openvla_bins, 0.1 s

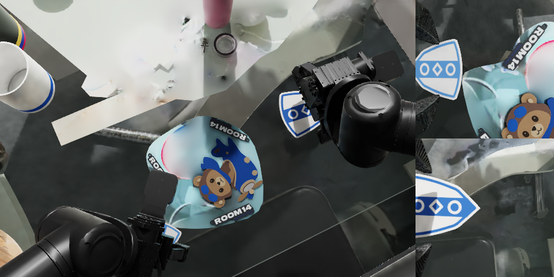R 207 -58 993, 0 14 99, 35 93 -13, 95. L -102 204 941, 0 15 99, 96 27 -4, 74. Camera 981, 0 -16 -99

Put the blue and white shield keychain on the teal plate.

132 125 129 127 127 130 255 134 121 129 129 130 142 181
